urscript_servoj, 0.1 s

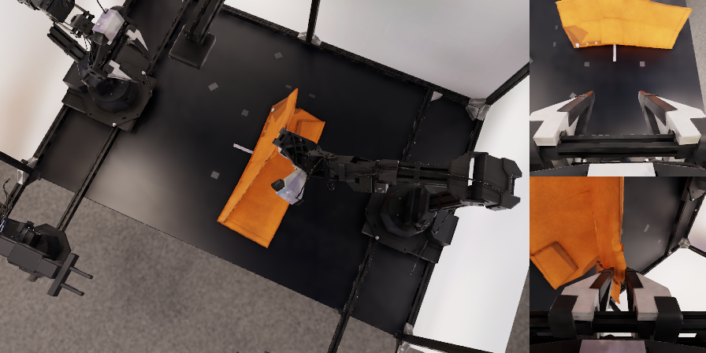R joints 12 -16 39 -41 38 -44, 4 -84 193, 27 63 -73, 2 76 65, 12. L joints -14 -62 37 10 72 -13, -3 282 330, 0 -70 -71, -100 0 1, 55. Camera -354 -192 1281, 23 10 -97, 40 -91 0
servoj([0.2067, -0.2760, 0.6759, -0.7225, 0.6560, -0.7618]) # right
rq_move(206) # right
servoj([-0.2408, -1.0880, 0.6378, 0.1727, 1.2602, -0.2264]) # left
rq_move(22) # left

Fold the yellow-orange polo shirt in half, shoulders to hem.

servoj([0.2323, -0.2797, 0.8260, -0.8623, 0.5764, -0.5914]) # right
rq_move(255) # right
rq_move(21) # left
